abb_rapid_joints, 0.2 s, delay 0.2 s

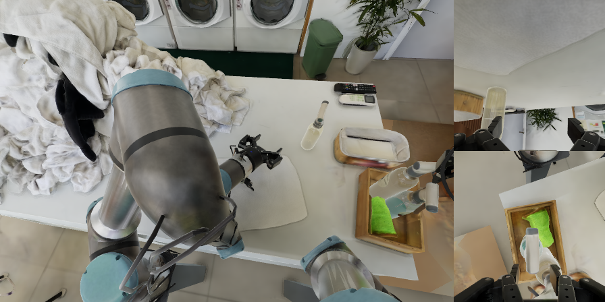R joints 44 -111 119 -98 -90 -26, 325 -453 253, 0 0 -100, 34 94 0, 46. L joints 31 -53 139 -237 -66 -12, 484 -40 93, 76 -48 -44, 53 84 0, 88. Camera 76 7 767, 46 14 -87, 15 -99 -7
T_ROB_R: MoveAbsJ [43.8,-111.3,119.2,-97.9,-90.1,-26.0], vmax, fine, tool0;
T_ROB_R: g_MoveTo 46.0;
T_ROB_L: MoveAbsJ [30.7,-53.2,139.3,-237.2,-65.9,-12.5], vmax, fine, tool0;
T_ROB_L: g_MoveTo 87.6;

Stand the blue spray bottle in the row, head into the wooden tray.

T_ROB_R: MoveAbsJ [43.2,-110.3,126.3,-106.0,-90.1,-25.0], vmax, fine, tool0;
T_ROB_R: g_MoveTo 46.2;
T_ROB_L: MoveAbsJ [30.7,-53.3,139.3,-237.1,-65.9,-12.5], vmax, fine, tool0;
